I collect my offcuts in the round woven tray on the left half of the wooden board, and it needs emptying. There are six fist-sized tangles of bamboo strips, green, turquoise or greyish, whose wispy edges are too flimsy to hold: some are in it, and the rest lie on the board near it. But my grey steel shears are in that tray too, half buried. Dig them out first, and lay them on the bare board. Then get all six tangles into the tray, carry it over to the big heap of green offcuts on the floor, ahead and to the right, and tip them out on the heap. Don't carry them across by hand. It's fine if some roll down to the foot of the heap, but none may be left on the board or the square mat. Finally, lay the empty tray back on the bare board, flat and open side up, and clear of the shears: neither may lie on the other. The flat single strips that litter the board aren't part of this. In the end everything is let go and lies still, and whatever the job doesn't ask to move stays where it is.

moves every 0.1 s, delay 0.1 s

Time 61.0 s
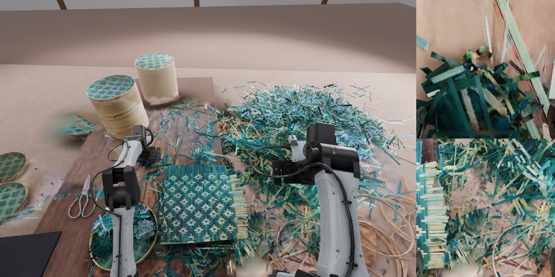C544 R560632345491590543600508503098 L419704415499591542599495513098

L497504506503500500495
L497502505503500500495
L497501504503500500490
L498502502501500500490
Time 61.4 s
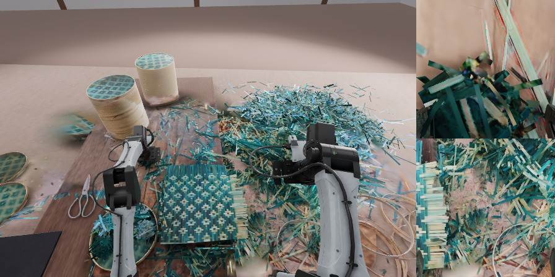C544 R560632345491590543600508503098 L419705416499590543599495513092

L498503500501500500490
L498502500500500500490
L498502499500500500490
L498498500501500500490
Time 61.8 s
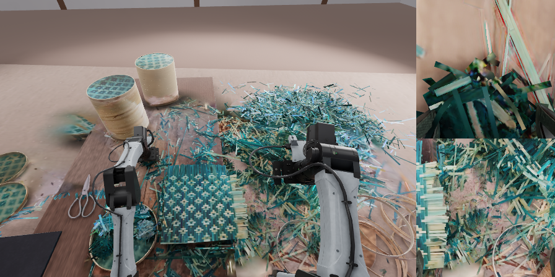C544 R560632345491590543600508503098 L419706416499590544599495513076

L498498500501500500490
L498498500500500500490
L498495500500500500490
L499495500500500500490
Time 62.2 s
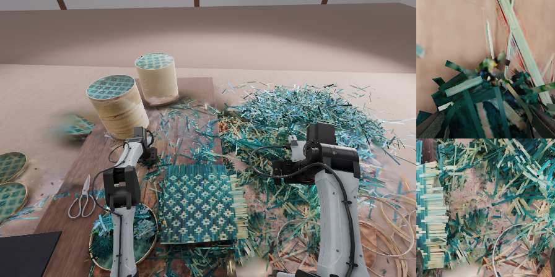C544 R560632345491590543600508503098 L419707416499590544599495513063

L499496500500500500490
L500496501501500500490
L500496501501500500490
L500496501501500500490
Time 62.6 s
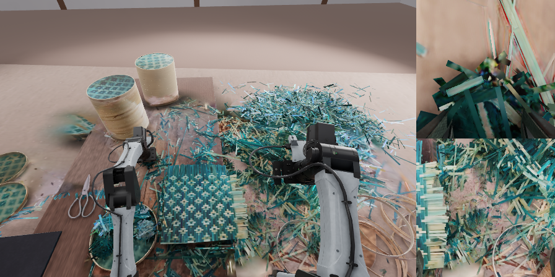C544 R560632345491590543600508503098 L418707416499590544599495513054

L500496501501500500490
L500496501501500500495
L500496501501500500495
L500496501501500500495
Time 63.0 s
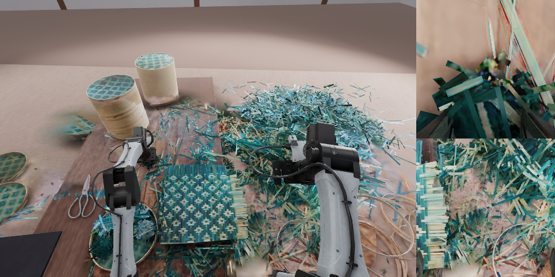C544 R560632345491590543600508503098 L418707416499590544599495513053

L500497501500500500505
L500497501
L500497501
hold
L501502498
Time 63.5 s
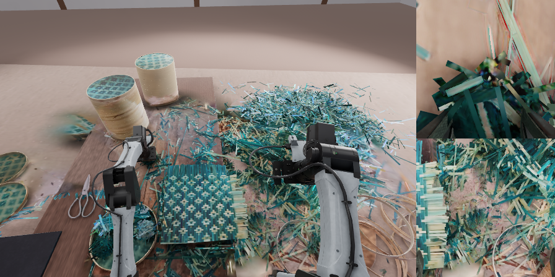C544 R560632345491590543600508503098 L418705417499590544599495513054

L500502499
hold
hold
hold
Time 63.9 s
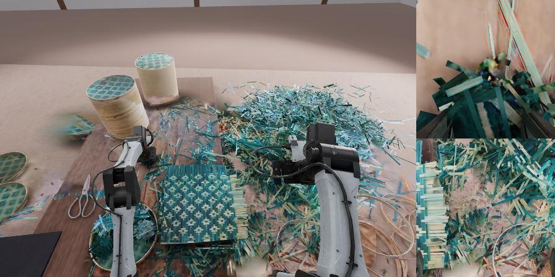C544 R560632345491590543600508503098 L418705416499590544599495513055

hold
L500502500
L501480494
L502458488
L503440476
L503424469
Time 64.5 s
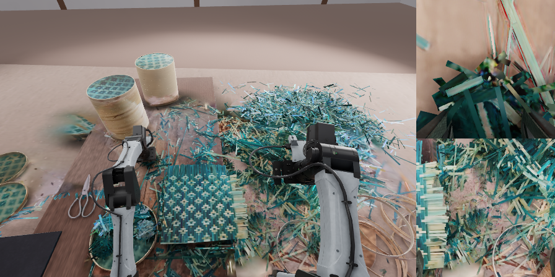C544 R560632345491590543600508503098 L419703414499591541599495513055

L502437461502499501500
L501462455500498501500
L500490458497498500500
L499505460496497500500
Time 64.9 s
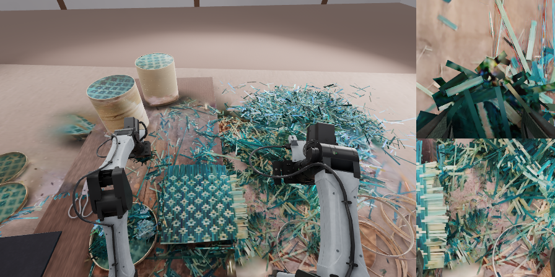C544 R560632345491590543600508503098 L419683402498590543599495514055

L498504462498497501500
L498498460500497502500
L497490461502496502500
L496488463504496502500
